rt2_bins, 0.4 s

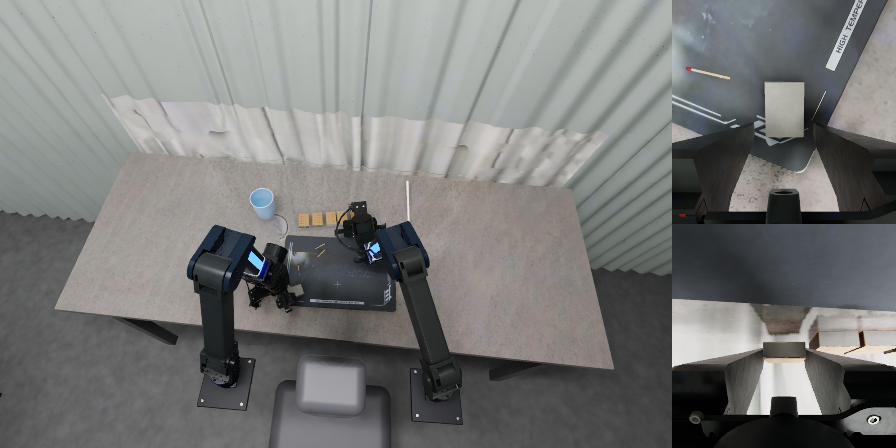R 538 -49 23, 79 17 -59, -19 98 2, 36. L 265 151 36, 10 -24 -97, -92 -40 0, 50. Camera -100 -21 1161, 48 3 -88, 6 -100 0

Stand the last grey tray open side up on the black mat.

0 128 130 121 128 129 128 177 128 128 128 128 128 128 99
